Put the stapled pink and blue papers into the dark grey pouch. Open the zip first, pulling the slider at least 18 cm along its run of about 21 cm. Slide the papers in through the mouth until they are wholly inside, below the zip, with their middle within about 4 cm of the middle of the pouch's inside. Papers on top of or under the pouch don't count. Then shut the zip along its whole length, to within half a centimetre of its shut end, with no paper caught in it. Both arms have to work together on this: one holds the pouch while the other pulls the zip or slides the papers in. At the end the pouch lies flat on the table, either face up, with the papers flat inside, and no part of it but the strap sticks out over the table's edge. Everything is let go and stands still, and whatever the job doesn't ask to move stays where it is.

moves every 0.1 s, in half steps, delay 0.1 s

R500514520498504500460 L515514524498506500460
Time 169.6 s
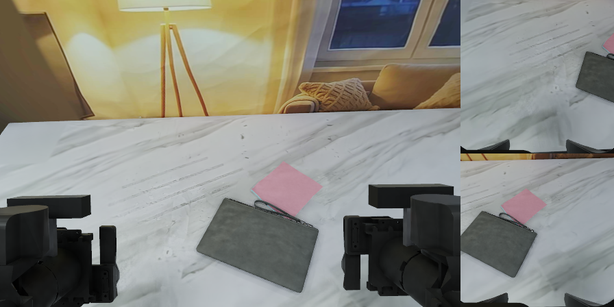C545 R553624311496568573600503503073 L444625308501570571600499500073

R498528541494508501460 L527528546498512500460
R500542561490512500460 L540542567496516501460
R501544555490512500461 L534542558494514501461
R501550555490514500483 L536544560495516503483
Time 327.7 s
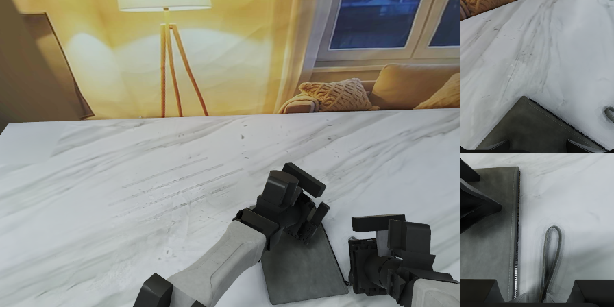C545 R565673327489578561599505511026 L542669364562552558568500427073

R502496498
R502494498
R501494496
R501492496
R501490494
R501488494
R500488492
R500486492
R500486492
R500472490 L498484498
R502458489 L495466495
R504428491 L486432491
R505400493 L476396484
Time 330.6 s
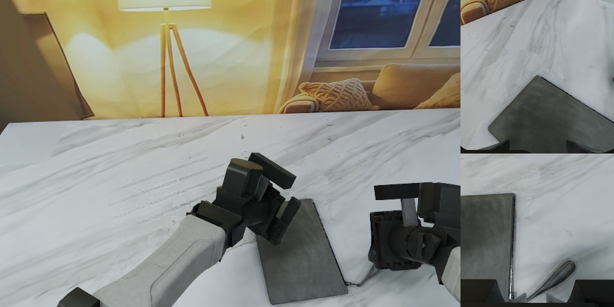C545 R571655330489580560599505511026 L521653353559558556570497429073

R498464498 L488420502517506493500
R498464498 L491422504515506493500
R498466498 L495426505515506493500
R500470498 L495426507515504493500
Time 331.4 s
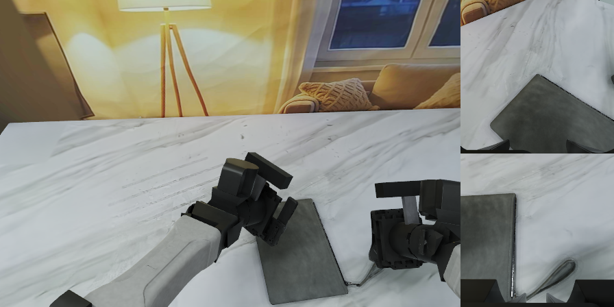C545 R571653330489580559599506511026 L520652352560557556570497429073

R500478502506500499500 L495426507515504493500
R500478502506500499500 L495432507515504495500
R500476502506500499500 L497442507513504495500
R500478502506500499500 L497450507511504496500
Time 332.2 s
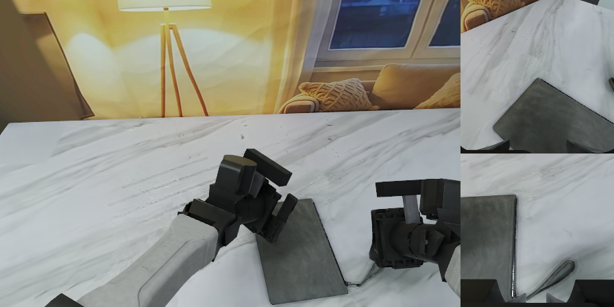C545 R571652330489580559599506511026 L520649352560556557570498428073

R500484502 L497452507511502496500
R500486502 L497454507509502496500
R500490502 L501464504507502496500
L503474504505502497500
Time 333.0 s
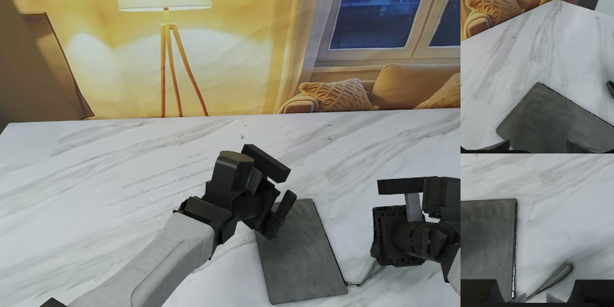C545 R571650330489579561599505511026 L520645353562554558569499427073

L501482506
L501480506
L501480504
L501482504
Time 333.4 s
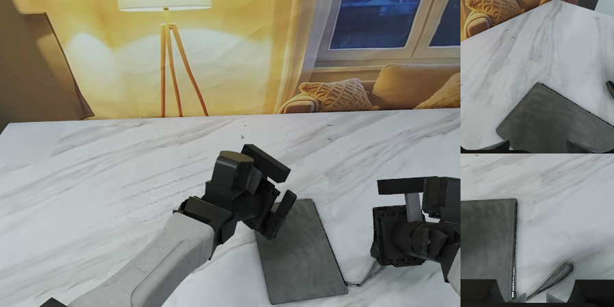C545 R571650330489579561599505511026 L520645353562554558569499427073

L501480504
L501480506
L503482505
L501482506
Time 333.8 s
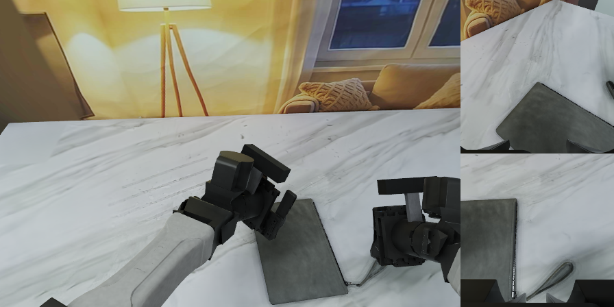C545 R571650330489579561599505511026 L520645353562554558569499427073

L501480504
L501482504
L501482504
done
